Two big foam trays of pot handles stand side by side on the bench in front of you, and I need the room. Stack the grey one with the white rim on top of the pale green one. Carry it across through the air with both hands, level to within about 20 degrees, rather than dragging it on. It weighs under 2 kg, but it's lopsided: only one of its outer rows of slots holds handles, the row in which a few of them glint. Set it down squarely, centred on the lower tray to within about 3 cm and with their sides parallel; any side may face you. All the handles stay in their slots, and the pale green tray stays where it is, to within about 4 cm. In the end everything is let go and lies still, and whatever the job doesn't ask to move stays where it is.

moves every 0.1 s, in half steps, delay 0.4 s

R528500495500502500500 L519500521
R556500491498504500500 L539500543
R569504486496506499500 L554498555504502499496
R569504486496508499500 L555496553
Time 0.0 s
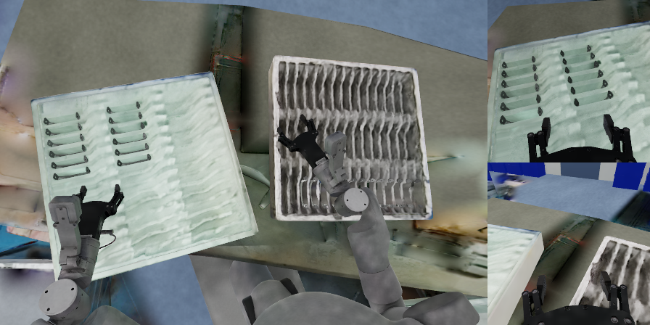C578 R559678306452526584586498551071e623671177 L436679258495557582600500506071e485676151

R572506485499508498494 L555498551504502499495
R572504485499508498494e528476470 L555498553
R572506485496510499494e526476471 L555500551504504499500
R571506487496510499500 L556500549504504499500
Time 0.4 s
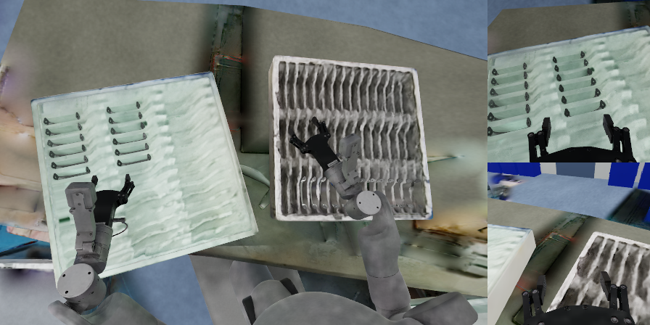C578 R570678305454527585588499548071e626669173 L443680266494557582600500507069e489676155

R571506487494510499500 L555502545504502499495e519500513
R572506485495512497500 L559500546506502500495e514500510
R542504490499508498495e507486481 L535502525502502500494e501500502
R542506490498508500495 L539504524502502500500
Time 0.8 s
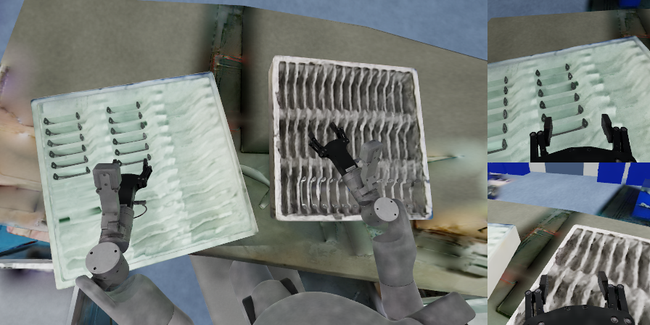C578 R584678302460528587591499542065e630664166 L454680276495555584600500505066e495677161

R528504495e504492491 L523502516e498500500
R541504492496506499500 L539502524502504499500
R558504490496510501500 L544506530502502500500
R544504490496508499500e504488484 L537502524e503500503
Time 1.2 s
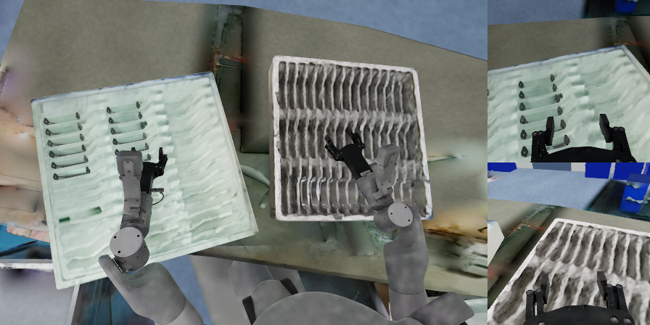C578 R595679300466530589593499536063e631661162 L462680283496552585600500504061e497677163

R542506490496508499500 L539500524504502499500e498500500
R531502493498506500495e504492491 L521504514501500502495e492500498
R543506492496508499495 L540502520502502499495
R531504493498506500500e502492492 L524502512e494500500
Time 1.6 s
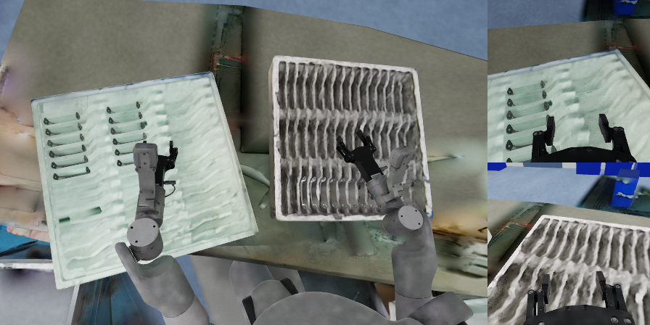C578 R604679299471532590595500531060e632659159 L469681287496551586600500504059e499677164

R543506492496508499500 L538502520504504499500
R531506493498506500500e502492492 L521504514e492500500
R543508492496508499500 L539504518
R559510488496512499500 L548504522504500501500
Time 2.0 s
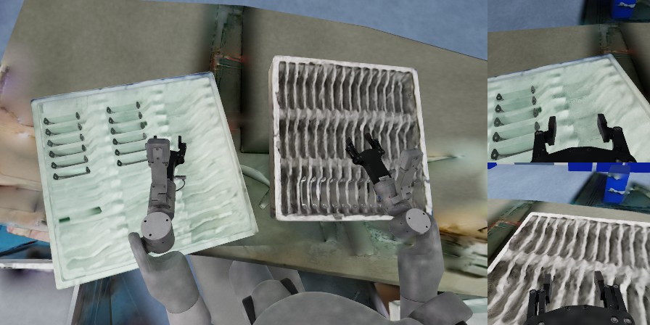C578 R612680298476534591597500526056e633657157 L476681291497549587600500504055e499677164

R544506490496510499500e502490490 L541500516e494500500
R542508490496508499500 L542508513502502499495e484500496
R528504495e505492495 L523506508501502504495e484500498
R543508492496508499500 L542504515502504500500
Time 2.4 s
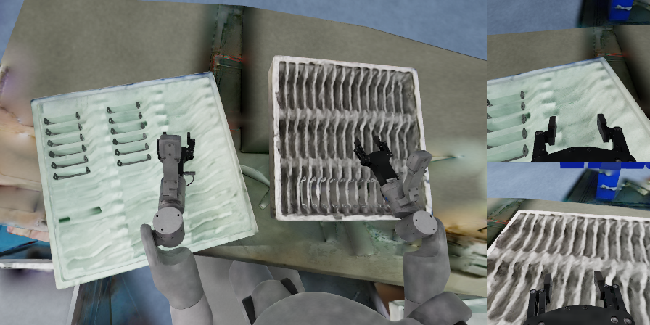C578 R618680297480536591598500522055e633656155 L480682294497548588600500503055e499677164

R558508490496512501494 L551506517504502501500
R544508490498508500494e506490493 L543504511e494500500
R542508490498508500500e510488492 L543508509502502499500e485500501
R559510488496510499500 L551508511
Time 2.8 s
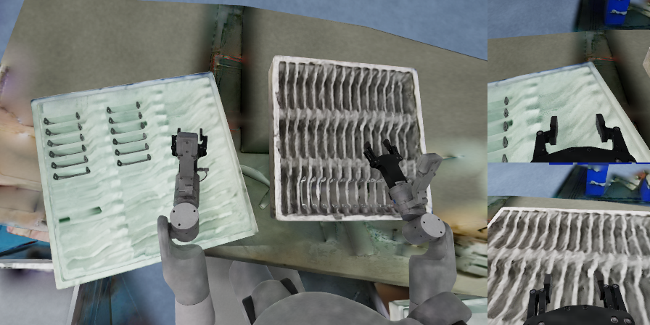C578 R627682295486538592599500515055e633654153 L489683297498546589600500502051e498677164

R571512487494510499500 L571510512504502501500
R571514487496508499495 L572512508504502499494e508500502
R571514489499506498495 L574518502500502498494e498500501
R569516488498504500495 L570514499500502502493
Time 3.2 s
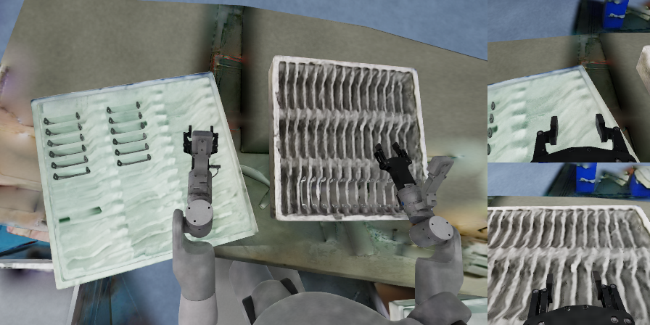C578 R638683293493539592600501508050e634652152 L498684300498543590600500502051e498677165

R567516488 L573512497
R541508492e516488500 L547508495e495500503
R539510491 L546512491e485500502
R552512490 L554510491
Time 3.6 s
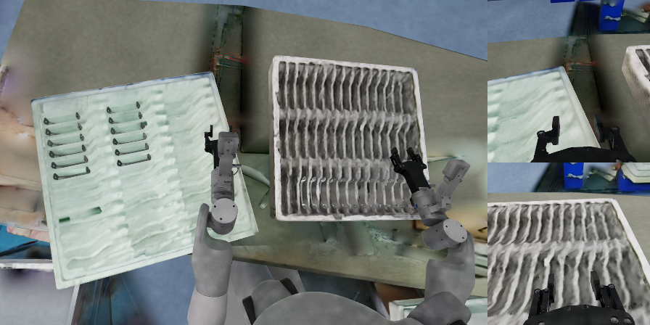C578 R652686291497541591600500503046e636651152 L512686301499542591600500501046e501677165

R563518489499500498495 L574516485
R536510495500500498495e511496505 L544510488e494500500
R534510494 L543512486e484500504
R545512493 L549510483501500502494
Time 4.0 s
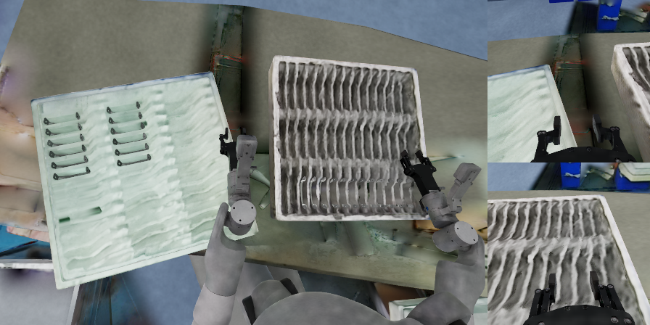C578 R662688289498541591600501502044e639649152 L522688300499542591600501501043e502676166

R534510494e511498507 L545510484500502500494e498500501
R532508496 L544512482
R539512493500500500495 L549512477
R532508496500500500495e510498509 L542510482e495500503
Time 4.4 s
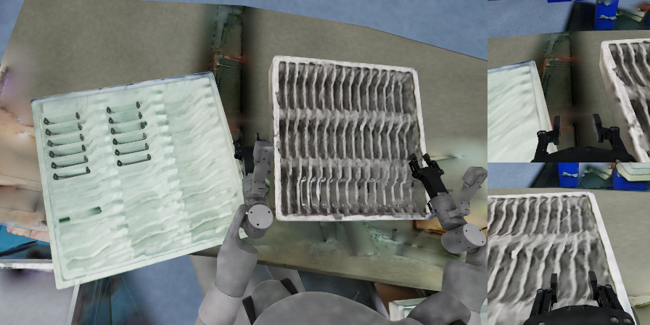C578 R671690287498541591600500503040e641648154 L532690298499542591600501501042e503676166

R530508497 L542514480e488500505
R518504500 L523504489
R523508498 L536510480
R525508498 L534510478
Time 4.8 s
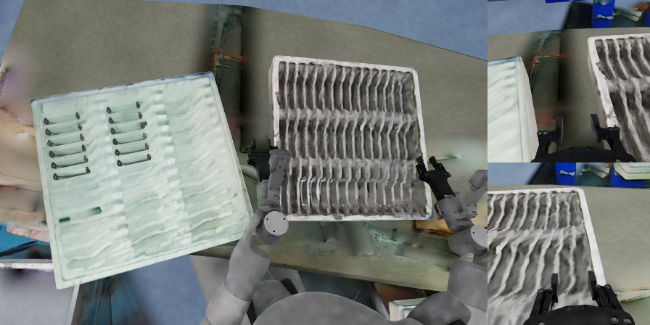C578 R678693286498542591600500502037e644648155 L542693293499542591600500501038e504676165

R528508497 L541512475e495500503
R514502501 L524508485e483500512
R510502500 L517502490
R512502501 L517504490
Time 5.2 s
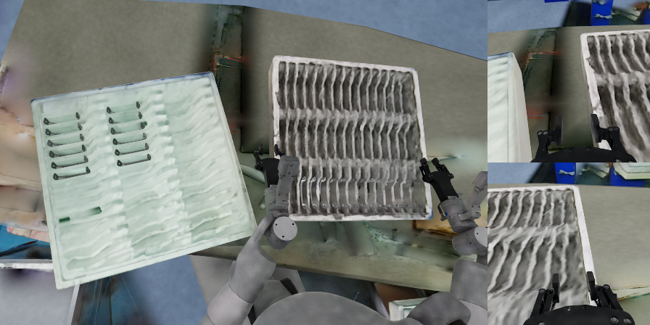C578 R683695285498542591600500503035e645647156 L547694290499541591600501501038e503676165

R512504501 L517506488
R510502502 L516506487e487500509
R508502502 L513504489e484498515
R506500500 L510500494
